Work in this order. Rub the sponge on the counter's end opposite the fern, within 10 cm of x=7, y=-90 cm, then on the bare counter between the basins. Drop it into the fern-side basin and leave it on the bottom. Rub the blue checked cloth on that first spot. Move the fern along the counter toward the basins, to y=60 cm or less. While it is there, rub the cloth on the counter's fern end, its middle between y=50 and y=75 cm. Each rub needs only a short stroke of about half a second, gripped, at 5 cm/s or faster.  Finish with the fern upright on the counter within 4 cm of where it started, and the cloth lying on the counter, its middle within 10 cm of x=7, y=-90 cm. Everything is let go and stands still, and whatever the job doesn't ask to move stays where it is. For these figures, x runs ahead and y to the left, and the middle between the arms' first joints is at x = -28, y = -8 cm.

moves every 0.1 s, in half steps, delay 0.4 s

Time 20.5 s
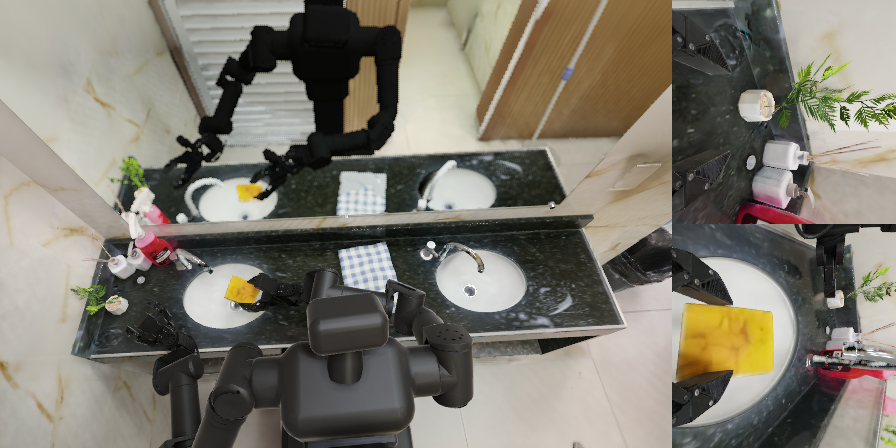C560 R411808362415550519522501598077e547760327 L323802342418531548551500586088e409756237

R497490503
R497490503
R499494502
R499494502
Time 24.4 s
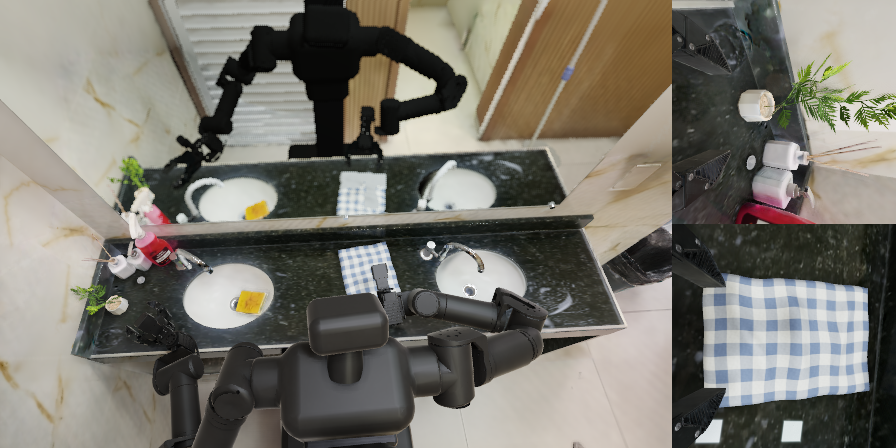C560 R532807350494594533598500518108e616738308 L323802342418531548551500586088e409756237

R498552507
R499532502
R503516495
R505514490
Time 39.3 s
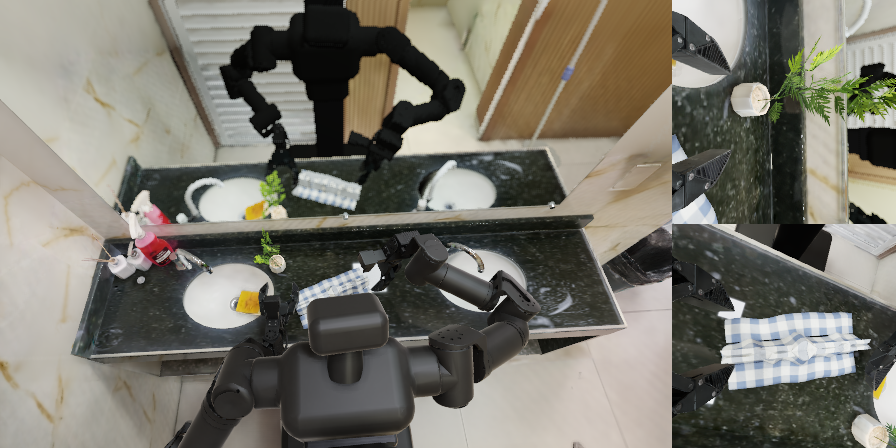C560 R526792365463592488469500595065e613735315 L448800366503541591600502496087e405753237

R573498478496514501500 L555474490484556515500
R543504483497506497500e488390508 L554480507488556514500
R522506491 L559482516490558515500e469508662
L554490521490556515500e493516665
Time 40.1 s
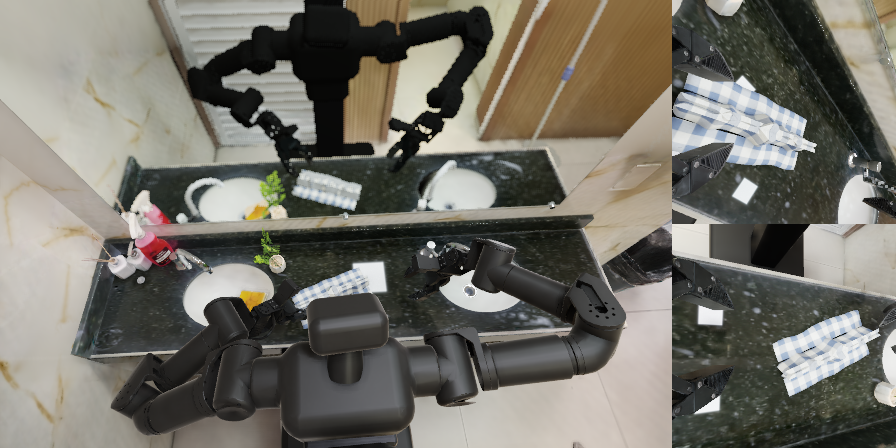C560 R554787357451587497493500600067e629687296 L473794351552573544565500424074e381742271

L506500505e500490521
hold
hold
hold
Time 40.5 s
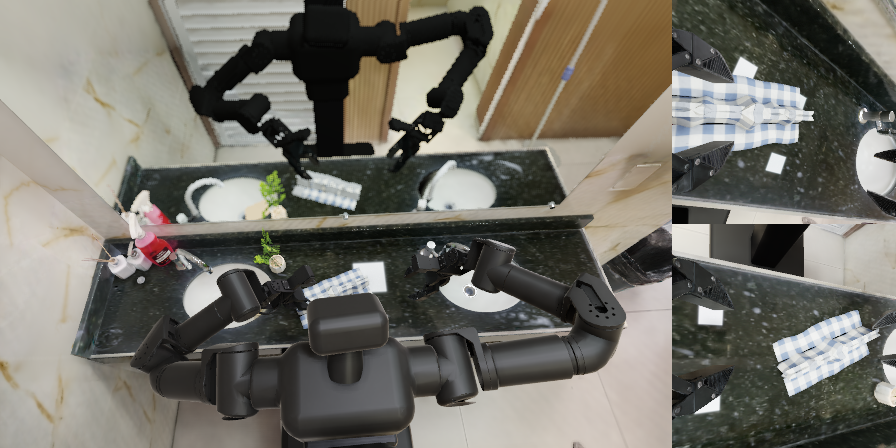C560 R554787357451587497493500600067e629687296 L481792354557578526542500409070e384745293

L507524504
L515546510
L525564505
L531572505
L528568504498504499500
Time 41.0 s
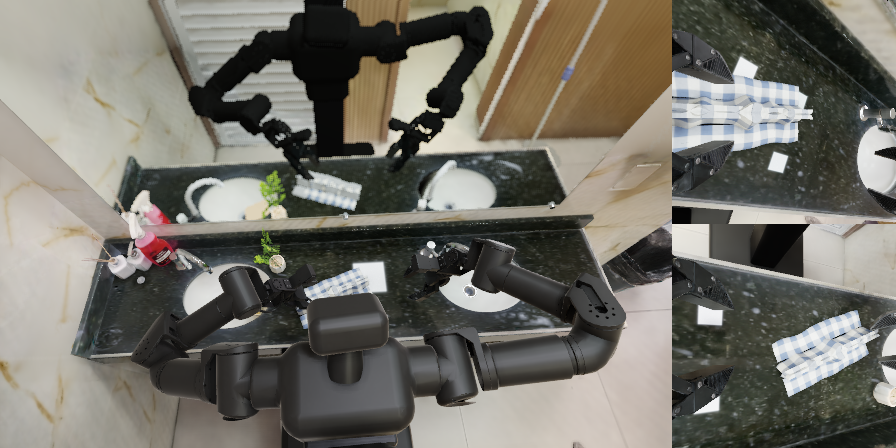C560 R553787357451587497493500600067e629688296 L482793355556579526541501409070e384744295

L526560503
L513534502498502501460
L507512496498500501460
L502500499500500500460
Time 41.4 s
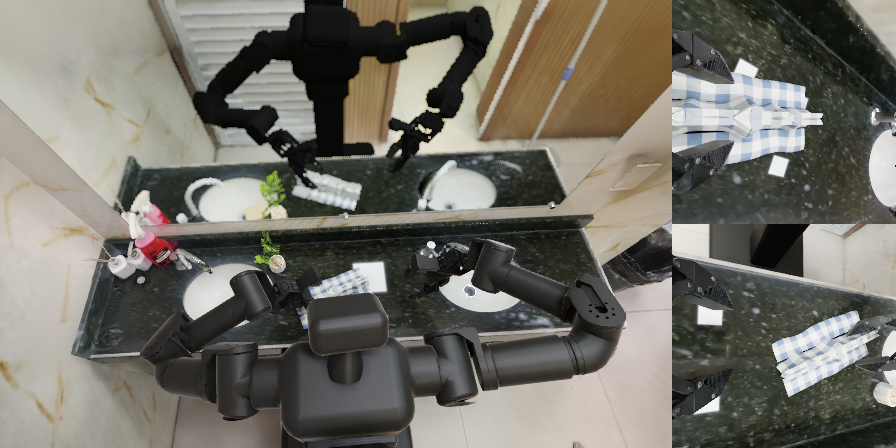C560 R553787357451587497493500600067e629688296 L486805358556578526541501409070e387748296

L501502498500500500460
L501502498498500501468
L499504498498500501479
L499504498500500500482
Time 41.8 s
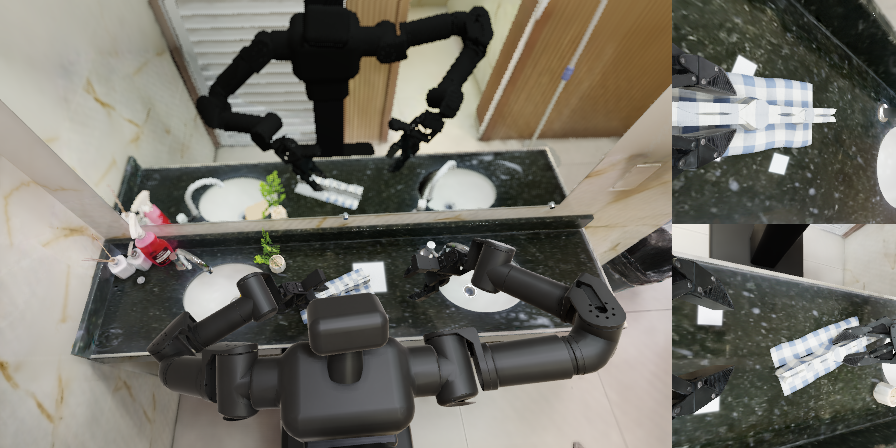C560 R553787357451587497493500600067e629688296 L489811359557578525540500408037e389750296

L499502498500500500482
L499502498498500501482
hold
hold
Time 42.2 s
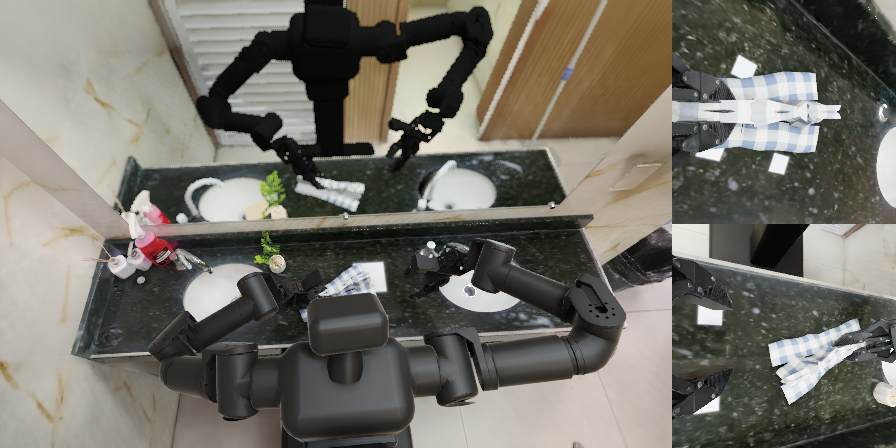C560 R553787357451587497493500600067e629688296 L489811359557578525540500408019e389750297

hold
hold
L491478497501500498490
L481454493502500493490
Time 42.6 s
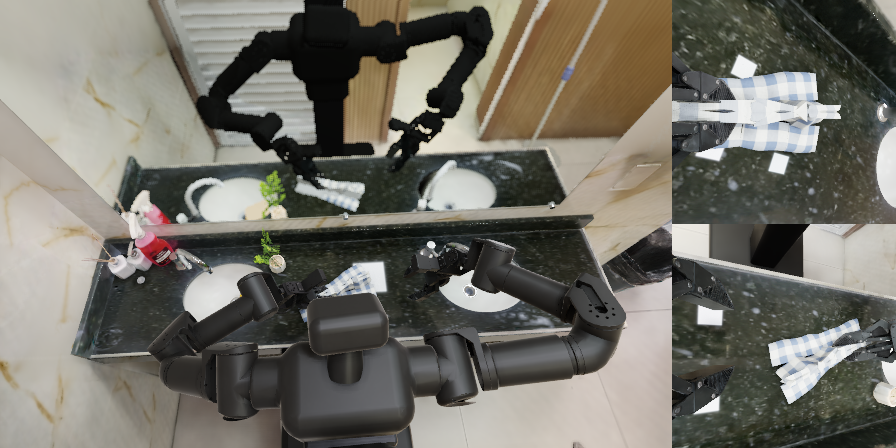C560 R553787357451587497493500600067e629688296 L489811359557578525540500408019e389750297

L453426483507492489490
L433412472509484489490
L402444452505472496490
L384476440502462499490
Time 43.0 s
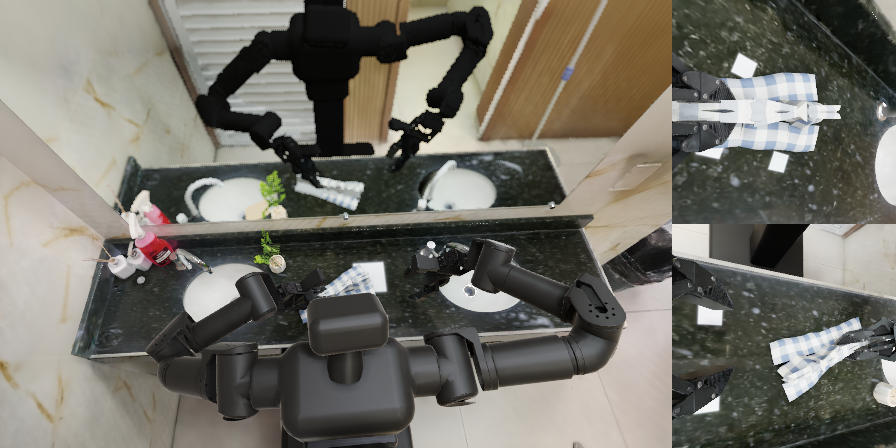C560 R553787357451587497493500600067e629688296 L488809357558578524540499408018e387747294

L375500424497460503490
L370506413493458504490e509220558
L355508405491450505490e535282546
L338508404492444507490e540346522
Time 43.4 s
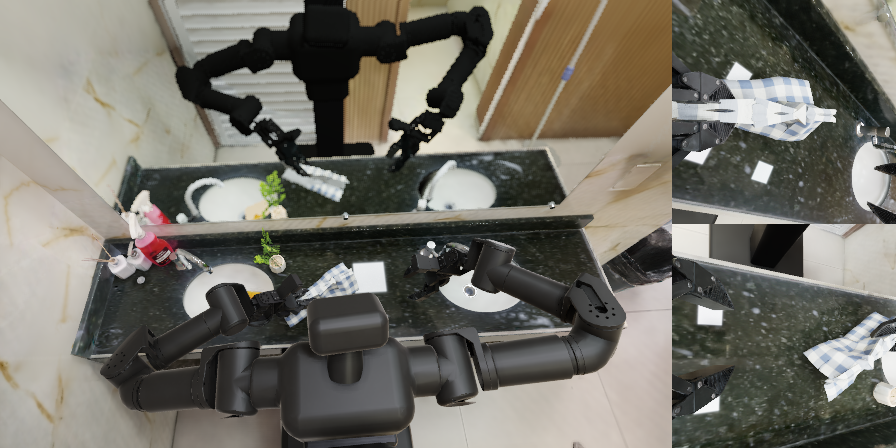C560 R553787357451587497493500600067e629688296 L472795351557573537554500416017e374725282

L339506416491438505490e527412500
L355506433492438502490
L372504457496438501490
L380502469498438501490
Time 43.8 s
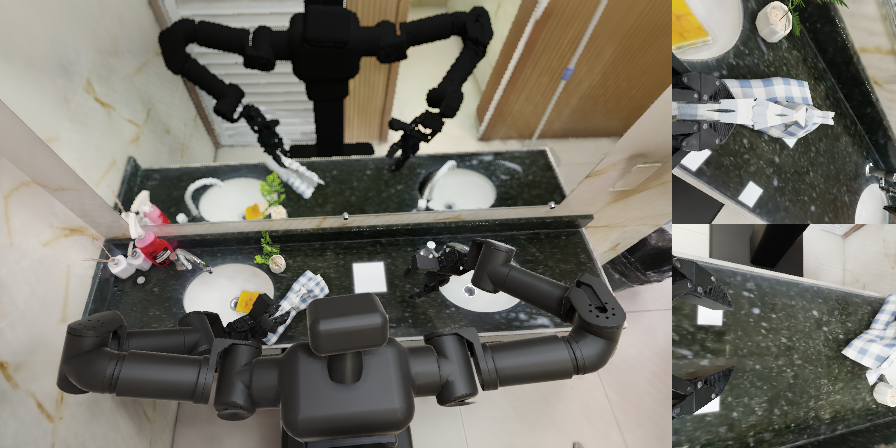C560 R553787357451587497493500600067e629688296 L449795338544574551576500435017e371683285

L392500482500438500490
L399500490500436500490
L402496500501438498490
L399494505503438497490
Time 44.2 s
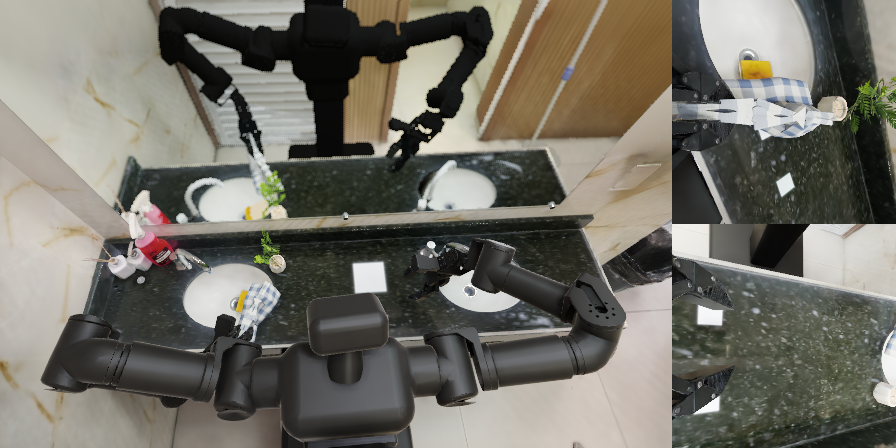C560 R553787357451587497493500600067e629688296 L419796326516577562597500474017e374673283

L392494515504438499490e499500504
L390494522504440499490e502494508
L386490536504442501490
L377486549504442501490
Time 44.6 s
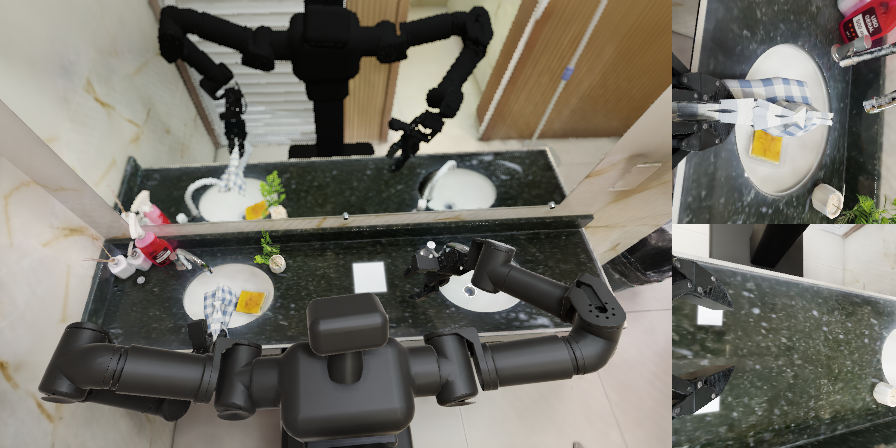C560 R553787357451587497493500600067e629688296 L396796324486577562598501521017e374674280

L378480566506444500490
L373478571509446503490
L376478574509448503490
L376484568507446502490
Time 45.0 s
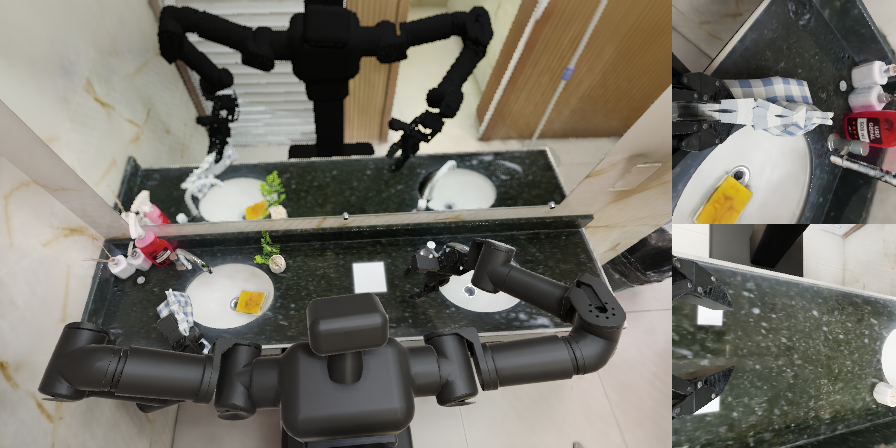C560 R553787357451587497493500600067e629688296 L370797326459578548578502563017e374674280

L398500564507458502490
L423522550506470498490
L462554526503484495490
L484566517503494495490
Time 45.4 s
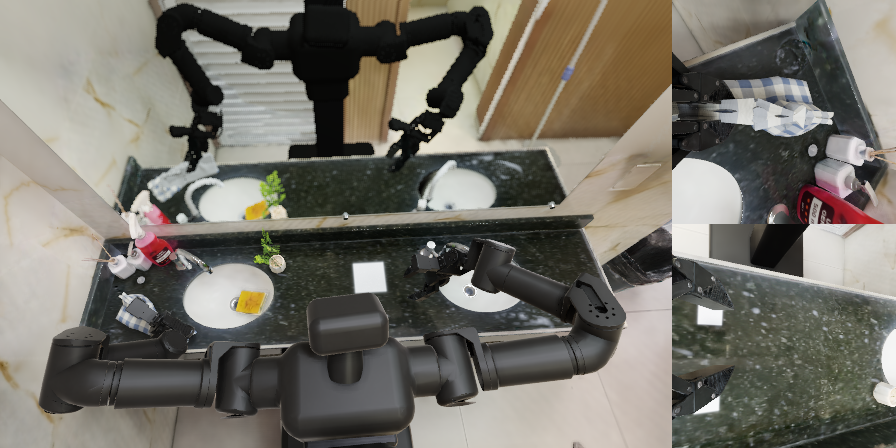C560 R553787357451587497493500600067e629688296 L344796334442577527545503589017e373676277

L510572499498498494490
L530578483495500491490
L550554479495500491490
L545516484
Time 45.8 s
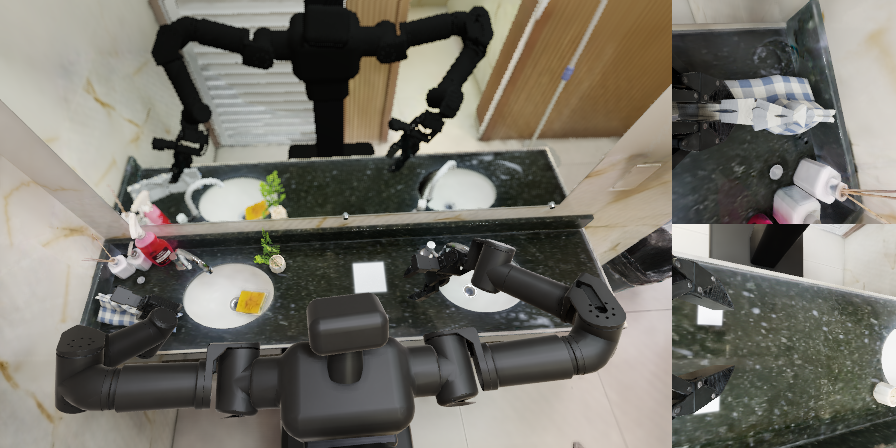C560 R553787357451587497493500600067e629688296 L329801343438576519528499596017e370688277

L554510486
L556510483
L556510483
L555510482
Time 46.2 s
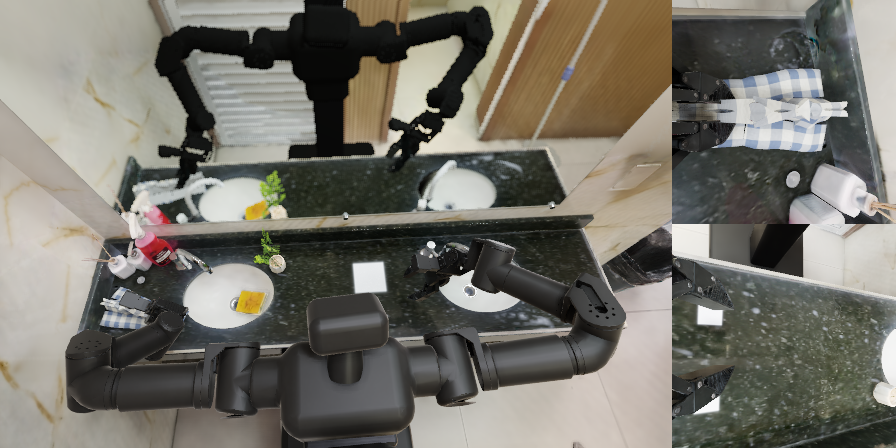C560 R553787357451587497493500600067e629688296 L333810342440578517527499596018e368697278

L554510484
L553510482
L536508487
L519508492
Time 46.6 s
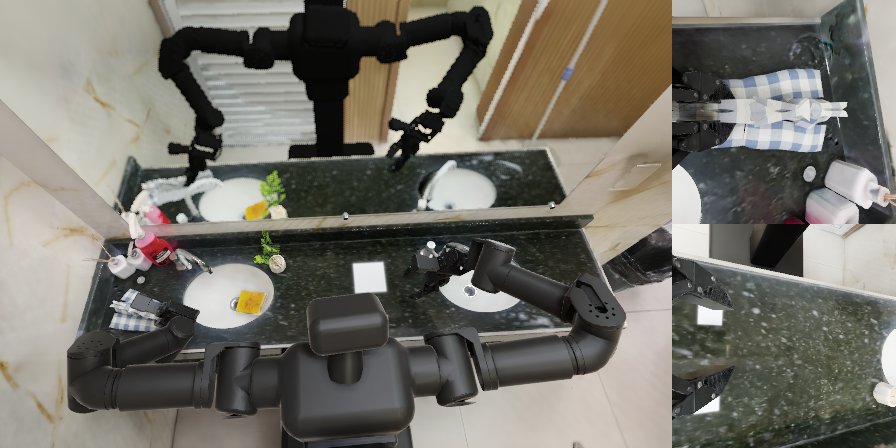C560 R553787357451587497493500600067e629688296 L342810340440578517527499596018e368698278

L508508493
L508508493
L509508495
L509508495
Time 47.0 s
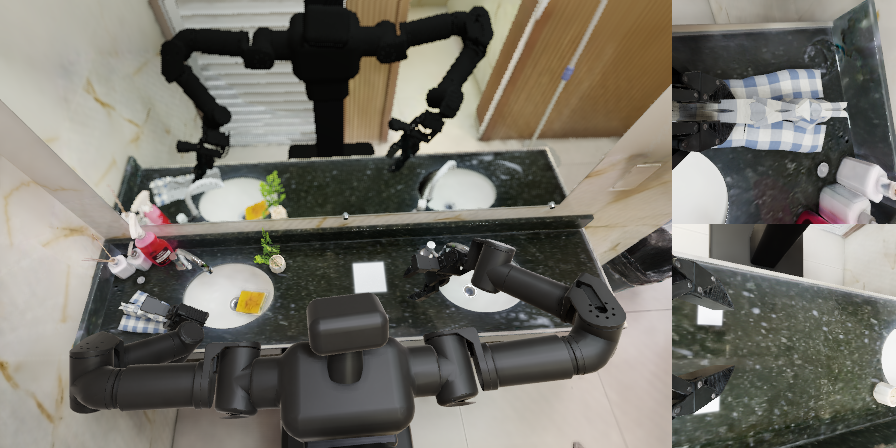C560 R553787357451587497493500600067e629688296 L349811338440578518527499596018e368699278

L507506494
L507506494
L516484491501500502490
L524460489502500506490
L547434484502514508490
L567418480503530510490
L582448467499546504490
L584480460498556499490
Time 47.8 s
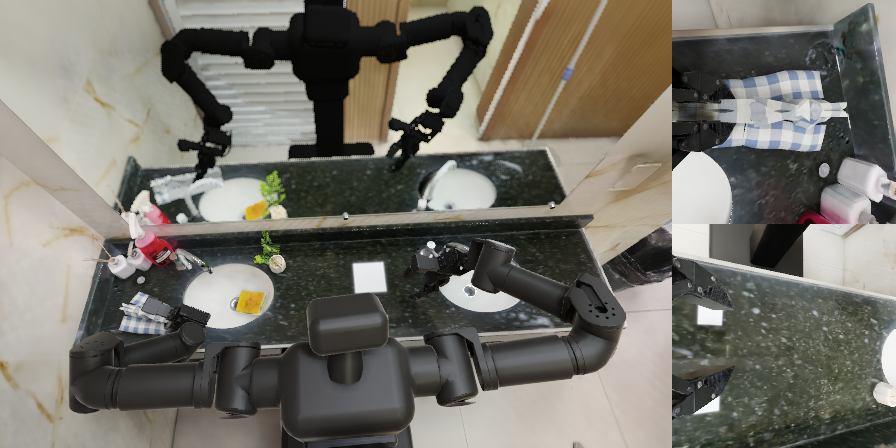C560 R553787357451587497493500600067e629688296 L351809337439577517527500596018e369697278

L581498455495558497490
L577502456493558498490
L578504460494556500490
L580504466496558499490
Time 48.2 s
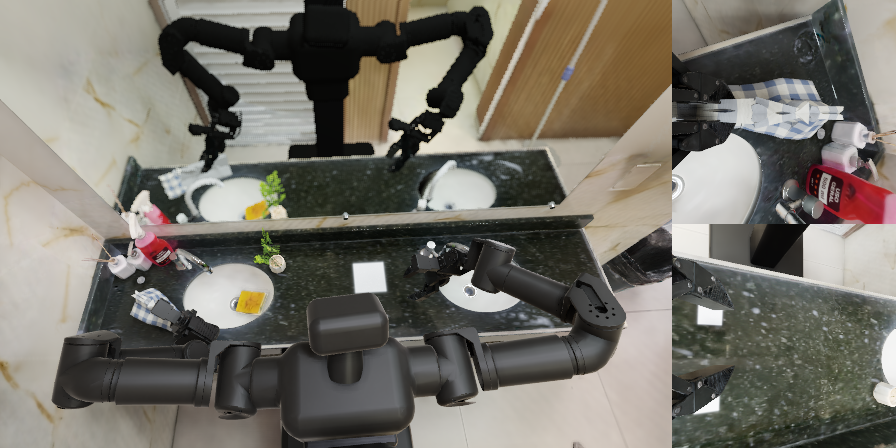C560 R553787357451587497493500600067e629688296 L365796334443574536552499585017e370685279

L582504474496558499490
L581502478496558501490
L589500490498560499490e507492529
L591500496498560501490e507492531
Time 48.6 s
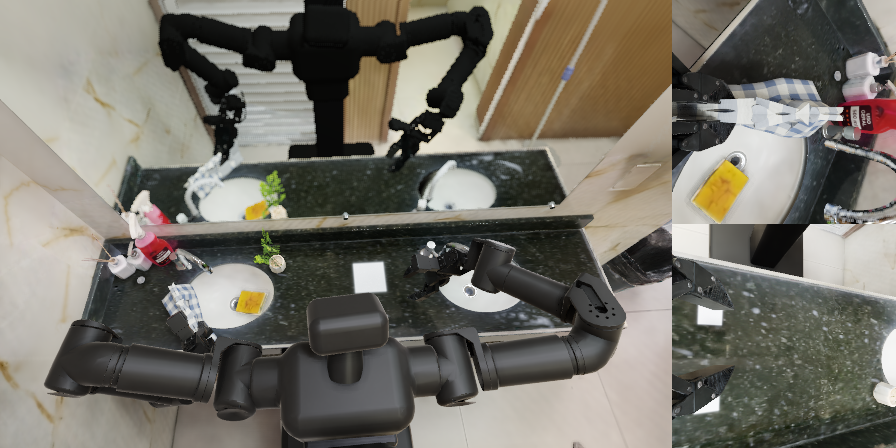C560 R553787357451587497493500600067e629688296 L382796328465575556584499554017e372678283

L598498506500560500490
L600498512502560499490
L607494523502560499490
L615494528502560499490
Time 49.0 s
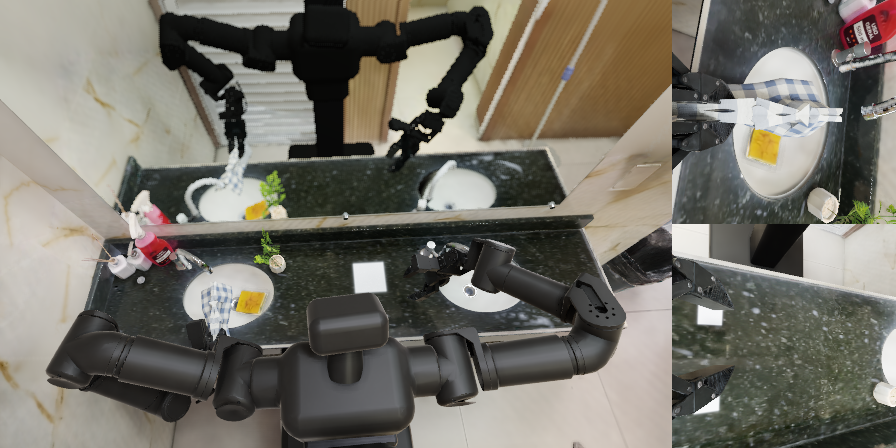C560 R553787357451587497493500600067e629688296 L401796324492577563599500513017e374676287

L630490543503560497490
L635488554503556497490
L636484566505550496490
L636482572505546494490
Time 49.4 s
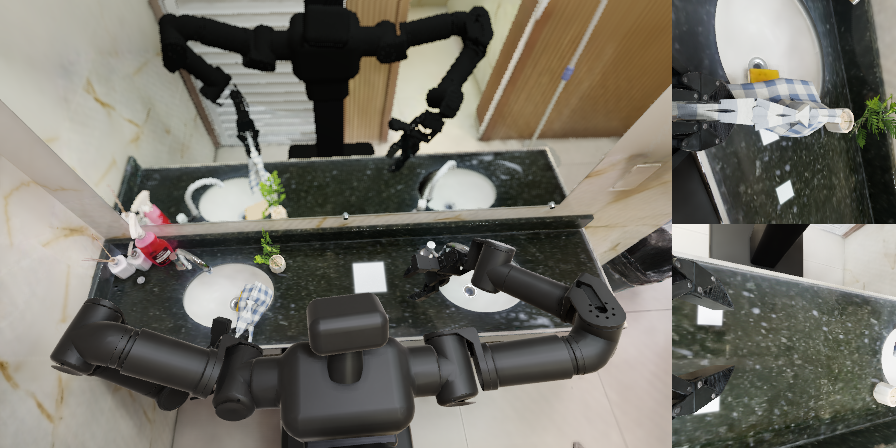C560 R553787357451587497493500600067e629688296 L422797326519578560595501469017e376674293

L637480576505542494490e511534559
L637480576507540496490e523536579
L639482574507542494490
L636486570505542494490
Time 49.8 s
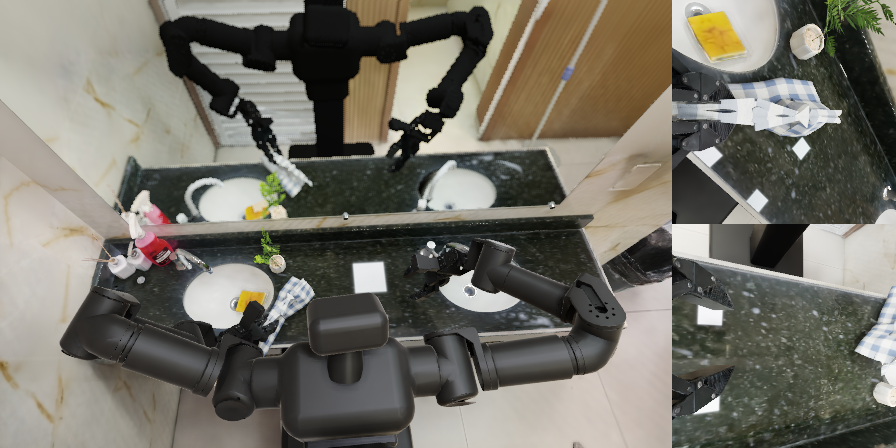C560 R553787357451587497493500600067e629688296 L447797335540578548577500436017e378675301

L614504560503536497490
L595520547502528499490
L555548525499516502490
L528564510499506502490
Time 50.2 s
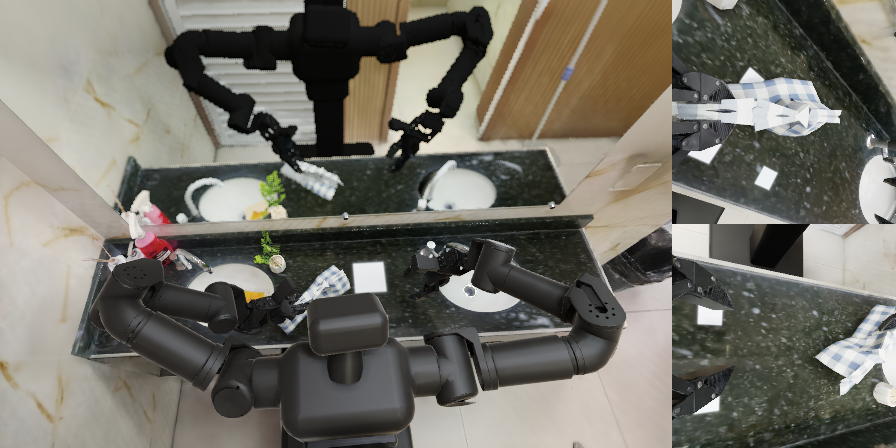C560 R553787357451587497493500600067e629688296 L472795349554577536556499417017e384680316

L510568499497502503490e517558528
L501572489495502506490e513556521
L498546486495500504490
L501512496
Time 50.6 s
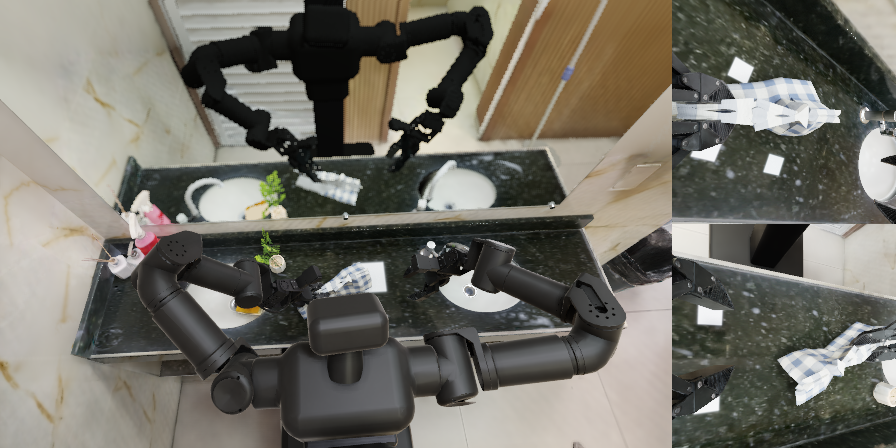C560 R553787357451587497493500600067e629688296 L487801358558577527542501409017e398684333

hold
hold
hold
L501500498500500500533
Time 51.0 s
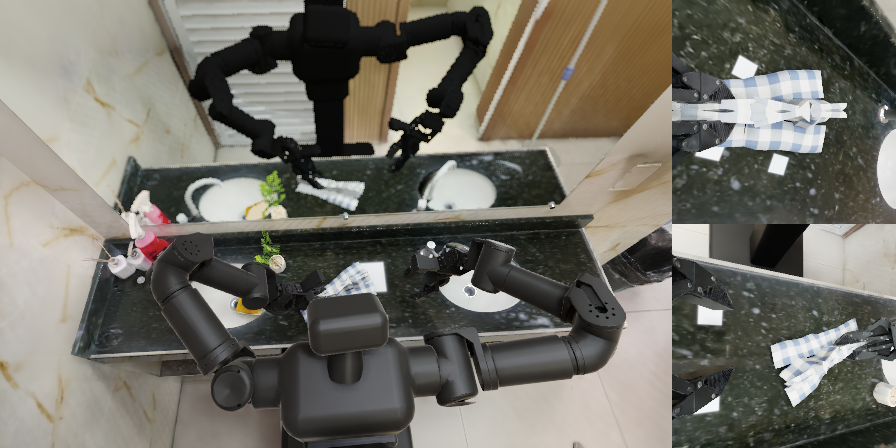C560 R553787357451587497493500600067e629688296 L488811358556578526541500409018e400693337

L501500498500500500533
L501500498500500500526
L502498499500500500510
hold
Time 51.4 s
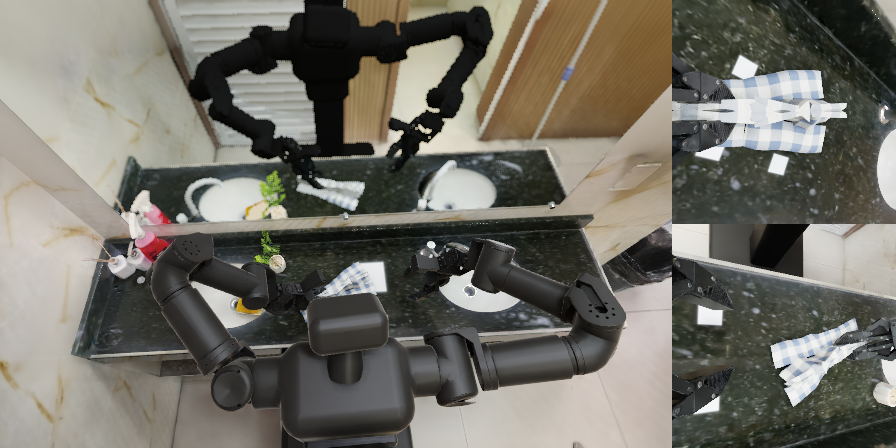C560 R553787357451587497493500600067e629688296 L488811358556578526541500409020e400693337

hold
hold
hold
L500476500
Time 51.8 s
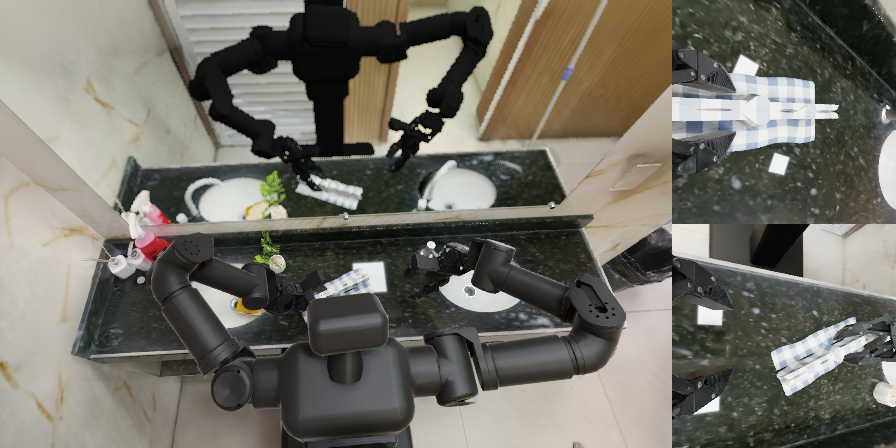C560 R553787357451587497493500600067e629688296 L488811357556579525542500409049e400693337

L498454499
L485420500503494497514
L475400499505488496514
L455426495510468491518
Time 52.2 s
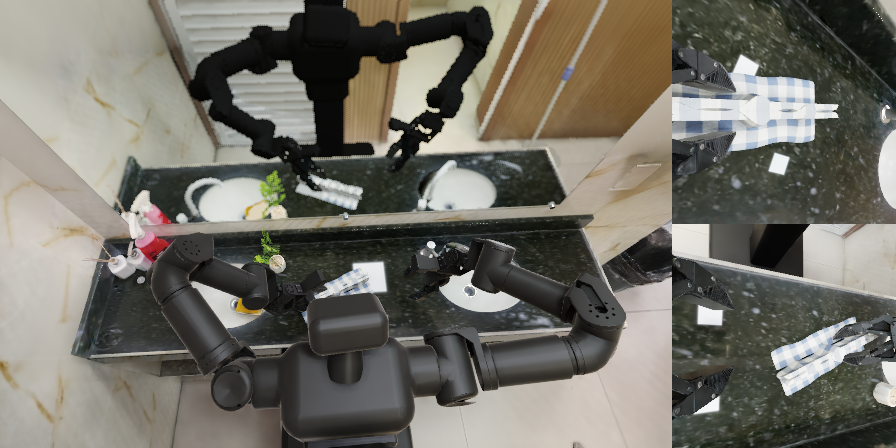C560 R553787357451587497493500600067e629688296 L488811357556579525541500409049e400691336

L438460494517452487512
L429496479512444484513e408578402
L433508478511446482509e424592406
L434518482511446482512
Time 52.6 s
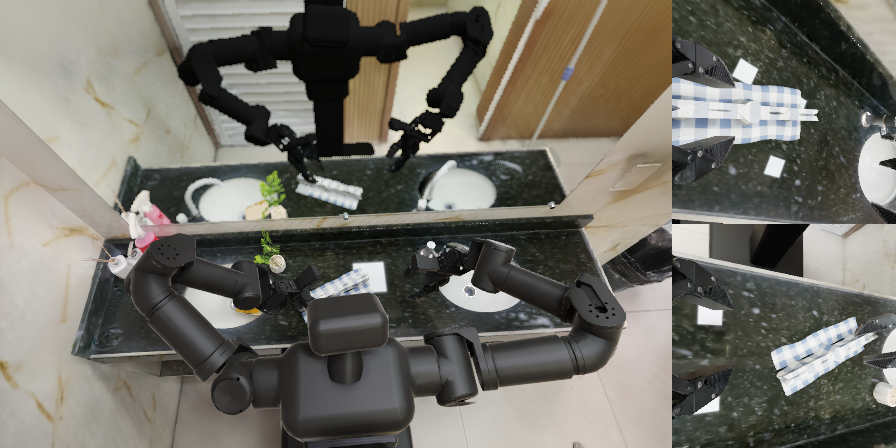C560 R553787357451587497493500600067e629688296 L484796357556577532548502412062e392684328

L433522486512444484508
R476504509500492500500 L432526497514446485510
R451508519499486498500 L435528505517448487506
R413510530500480500500 L435530519520448490505
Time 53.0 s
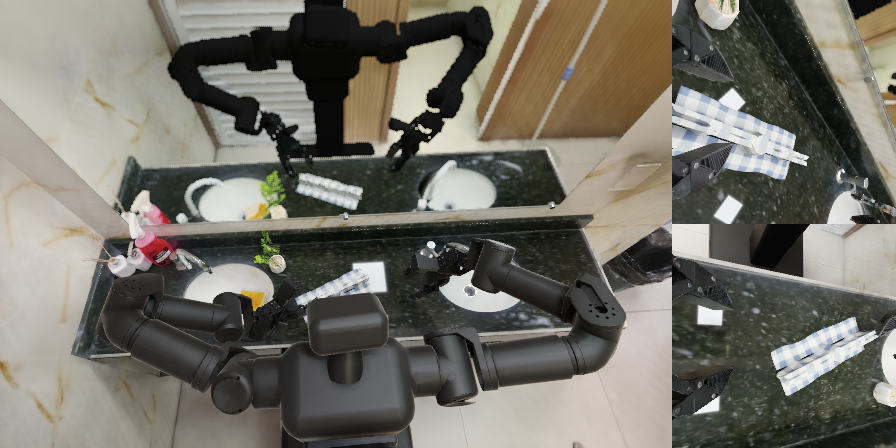C560 R553787357451587497493500600067e629690296 L470792356545565561578505437077e377696310

R414496532504486507500 L469524509509472495500
R395492540506482507500 L472524517511472495500
R397508545503472495500 L452516543522458496500
R368512548501466498500 L454528549524458495500e541590511
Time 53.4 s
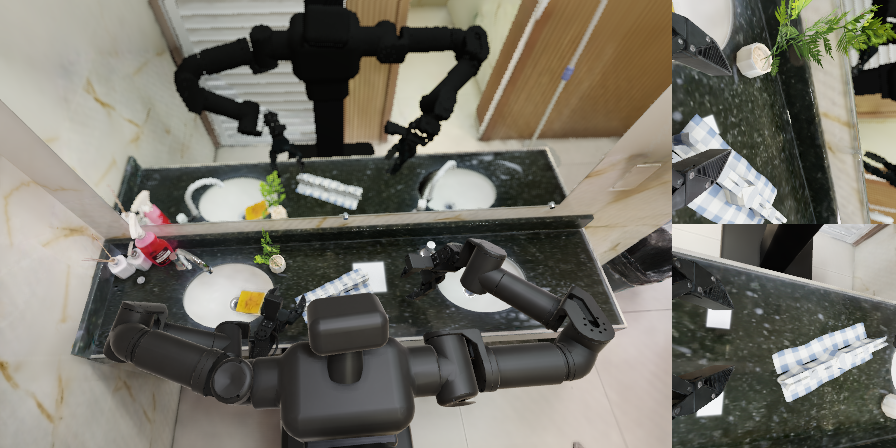C560 R550790358456589491485502599067e628710296 L455795359522550584596503473087e375713304

R396508543503474497500 L468522541518468497500e529572491
R426506530503480497500 L471518529512474498500
R465502517501490498500 L488508516508488498500
R489500505 L497504505
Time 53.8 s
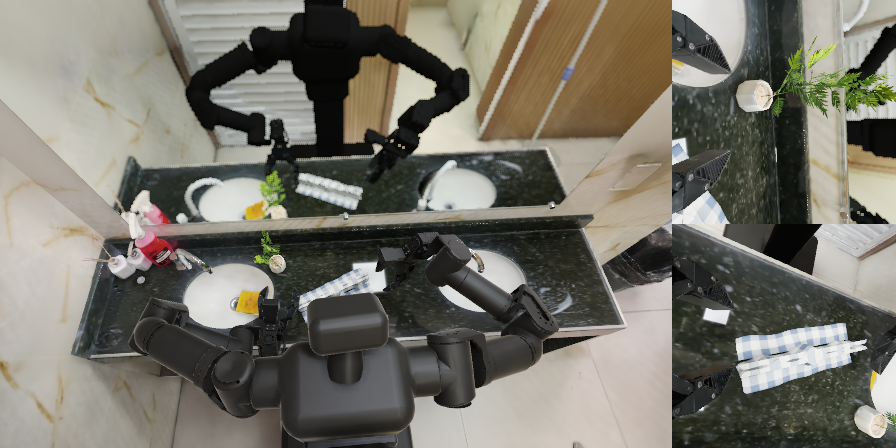C560 R529791366457589485469501595067e615738309 L446799365499538592600502500089e381727309

hold
hold
hold
hold
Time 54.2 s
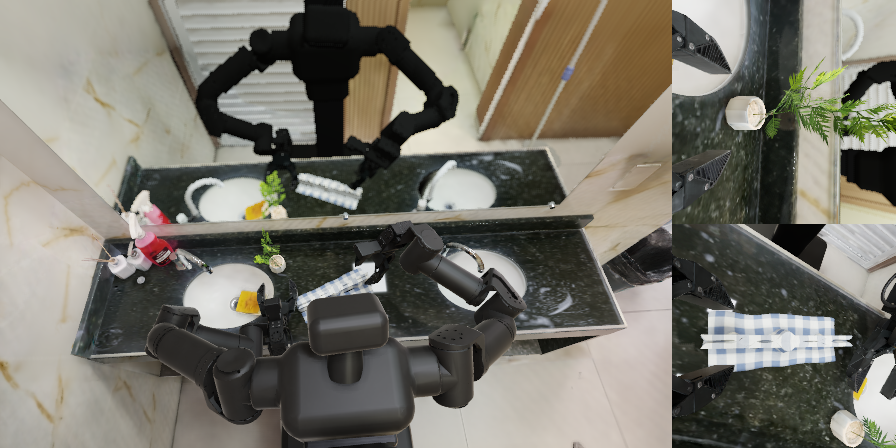C560 R517792371460590482459500591067e604743322 L442801371486531594599500514089e385736309

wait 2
R496524501 L496508522
R492548502 L494514543
R489572499498498501500 L490516559
R487580498 L490516565e503510497
R489576497498496501500 L489516568e505512494
R491568497 L483520563
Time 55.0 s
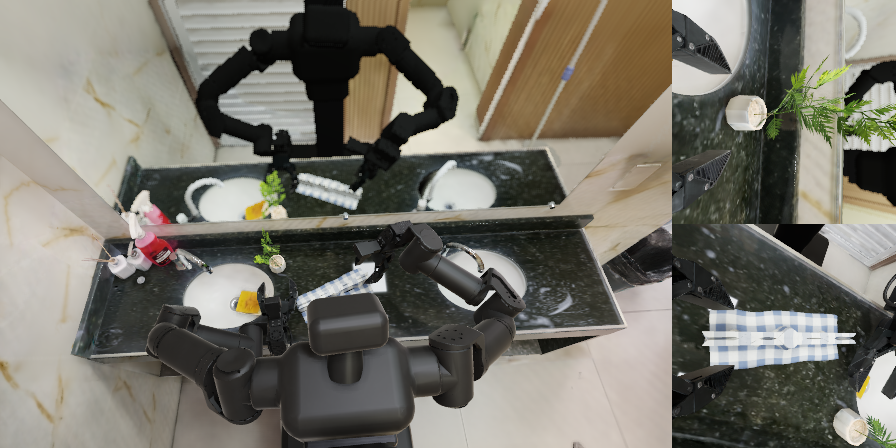C560 R516794372460590483459499591067e603744322 L442803373487531594599500514089e385737309

R497538497498500499460 L489520560
R498514494498500499460 L492516557
R499502498500500500460 L493506533500500500460
R499502498500500500460 L497498511500500500460
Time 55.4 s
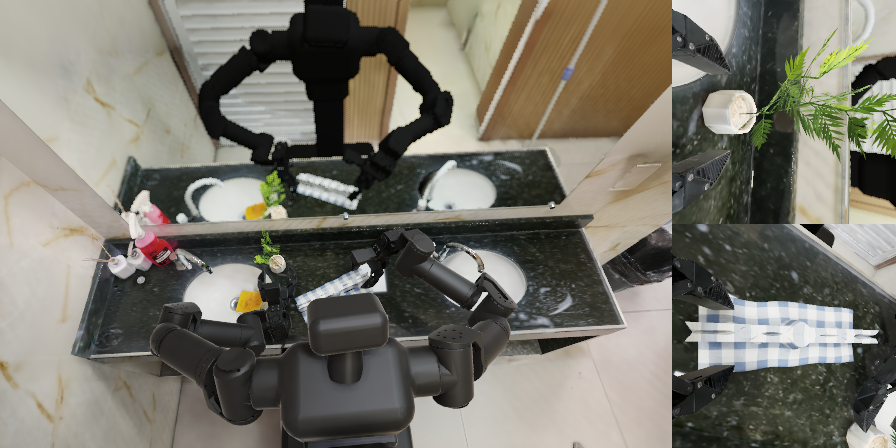C560 R514809373460590482457499590067e600747321 L440807386487531594599500514089e387738310

R499500498500500500472 L498498501500500500464
R499500498500500500486 L498500501500498500483
R499500498500500500493 L498500501500498500488
R499500498500500500493 L498500501500500500488
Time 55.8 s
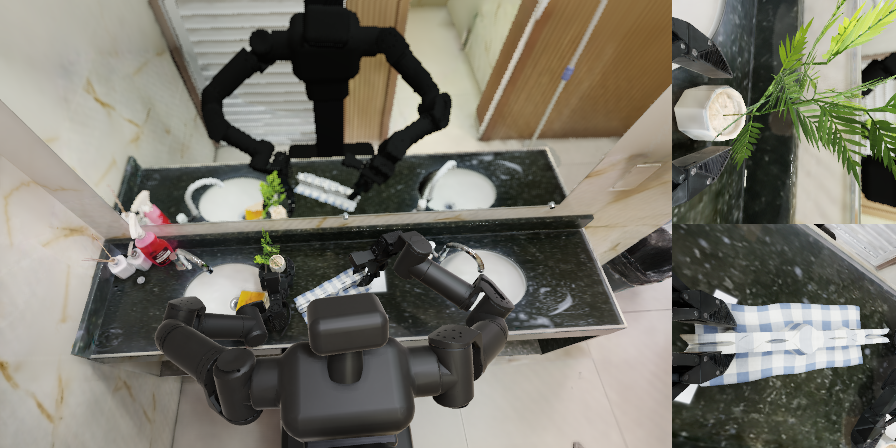C560 R514812372461590481457500590021e599749321 L439809395487531594599500514072e389739313

R499502498500500500493 L500500500500500500488
hold
hold
hold
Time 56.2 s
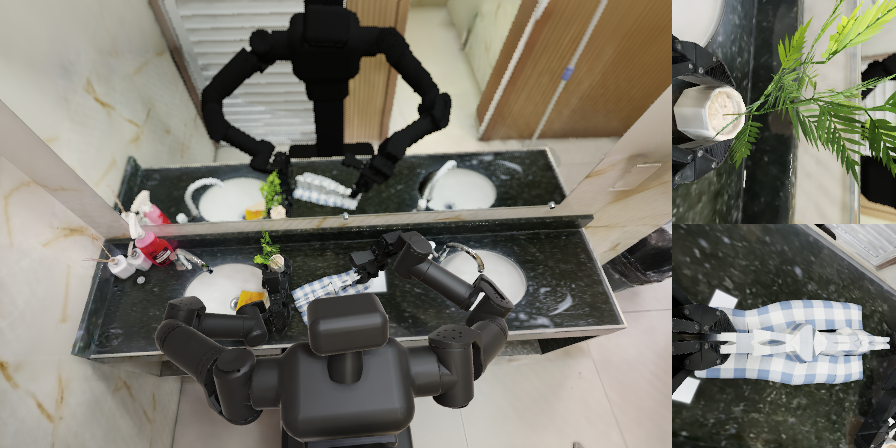C560 R514812372461590481457500590007e599749321 L439809395486531594599500514059e389739313

hold
R510476497497500505493 L500482485
R517452495496500507493 L500462473
R543422489498508515493 L493460450500498500490
R560404478498514521493 L486466433500494500490
R594418464504532526493 L471486402500488500490
R606436450507546529493 L460496378500486500490e473510431
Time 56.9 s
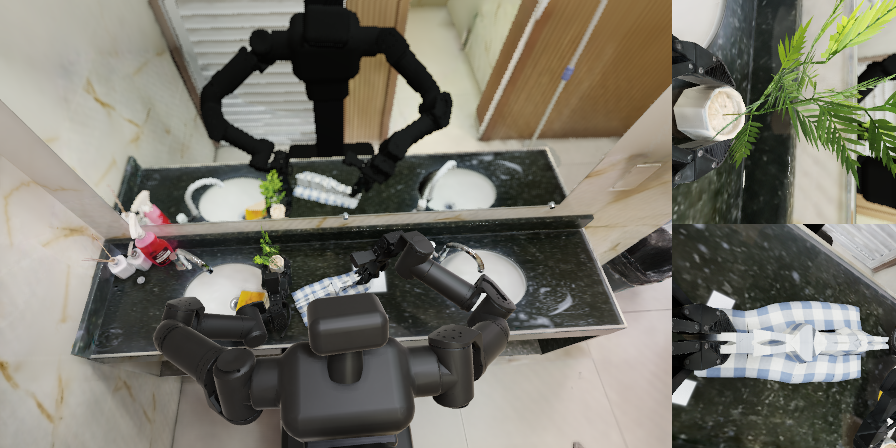C560 R514809371459589480457501590007e602747319 L439807393486531594599500515059e388738312

R623480443503540518493e605324377 L436508375496482499490e468504414
R581486455501526510493e556264471 L454508428496486499490
R531490470498514509493e522324517 L485504477
R520496456497510509494e488328545 L467496458501492498490
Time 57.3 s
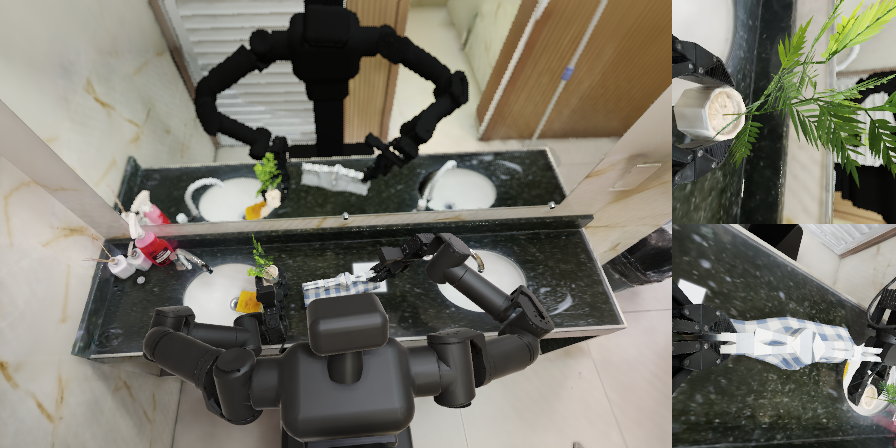C560 R527792366440579490474492596007e617734306 L434800377480529594598500521059e383736305

R546488465500522513494 L464498456499492498490e485498442
R600478464500540515494 L427508443496486501490
R614464456505550525494 L403498439502480499490
R620464441502554529494 L371504432499474502490
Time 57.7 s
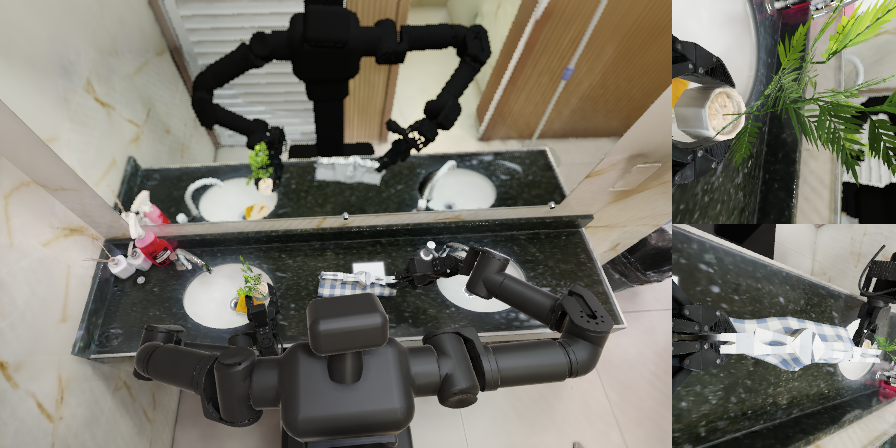C560 R538787360430571503492488599007e629699295 L426801364473530591596500529059e379736294

R618466440503554530494 L369506439498472501490
R618464442505554530494 L362502457498468501490
R620466439503554530494 L359502469498466501490
R626470446504552528494 L359496481501464502490
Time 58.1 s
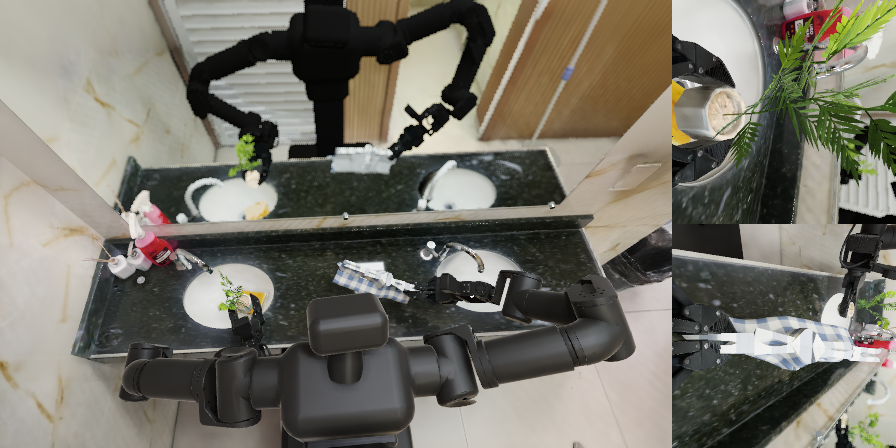C560 R554780351423558526523486596007e626676295 L410801353462530588592499540059e375732283

R629474451504550526494 L361496489501464502490
R637484463503546518494 L362496499502466501490
R641492475502544512494 L361494502502468501490
R642500487502538506494 L359494511502474501490
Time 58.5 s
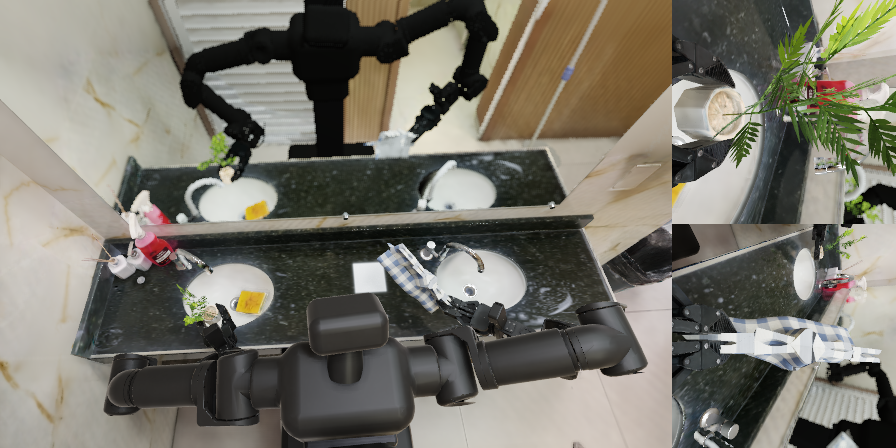C560 R578771340428538558560492580007e627677287 L381802344442532575579500561059e372726276

R648496498506538505494e496514418 L360494519503478503490
R649502510501536502494e496506453 L362494526503482503490
R646512515494536500494 L365494532502484501490
R633520521485532498494 L364494532501484502490
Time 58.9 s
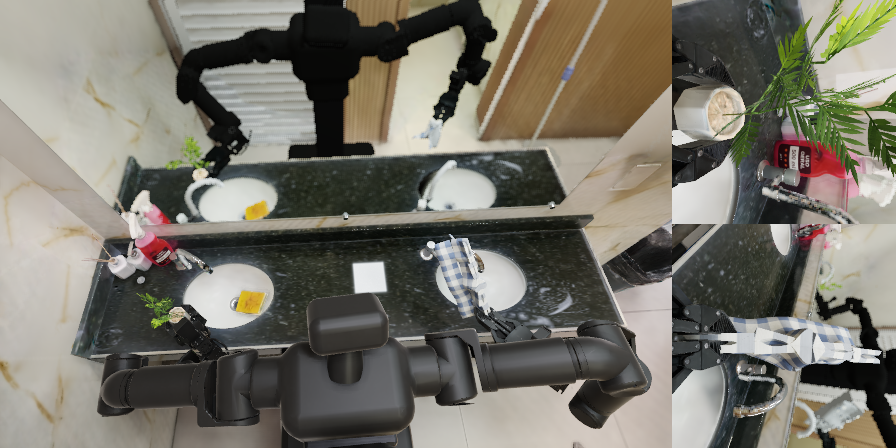C560 R605768333446530578582500557007e629685279 L352803343426533559562500578059e371722276

R630528524478530496494 L362494533501486504490
R632530536469528495494 L378494532503488503490
R630540537460528493494 L396498529502488501490
R629540541456528492494 L427508522502492501490
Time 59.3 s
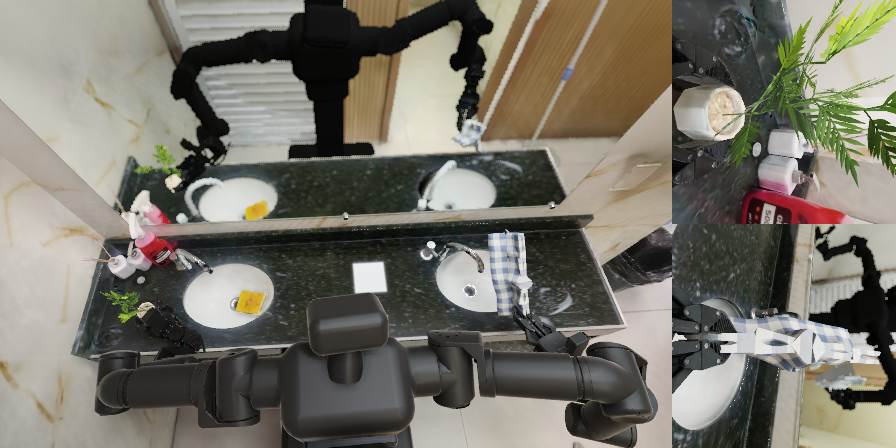C560 R636771334467534588594503534007e629685270 L324804347418533548551500586059e370719277

R625544542454528493494 L451514517
R622542547454526493494 L470528511
R621544550453526495494 L476528509
R599548544463520496494 L487516506
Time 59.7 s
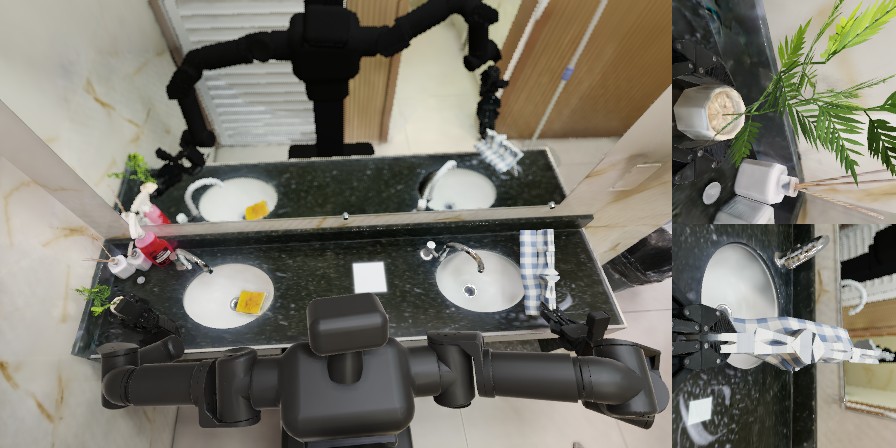C560 R663782339488558580599506510007e627679272 L300805352414532541543500590059e371722281

R575552540474514497494 L496506501e502502512
R540568522483508499494 L502506499e501496510
R516570520494504500494 L504506501
R502570508494502502494 L505506503
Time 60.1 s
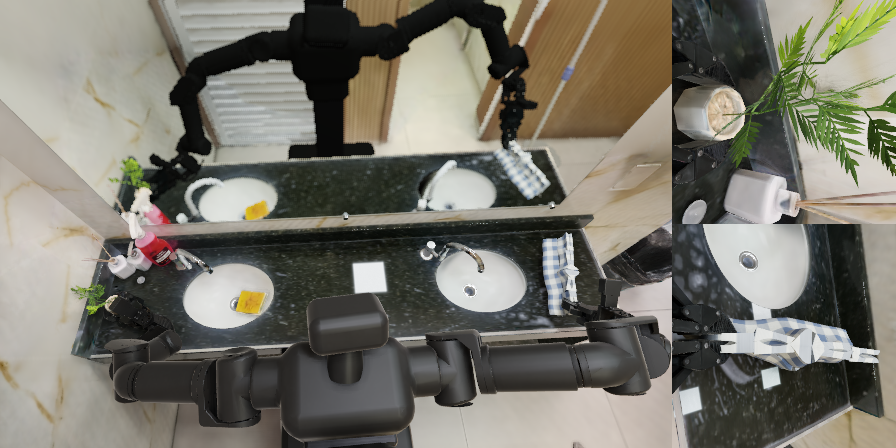C560 R688793345504583555599503489007e628679281 L294809354414530540542499591059e373728284

R499566504 L504506501
R500536506 L504506501
R499512502 L504506501
R496506499 L504506501
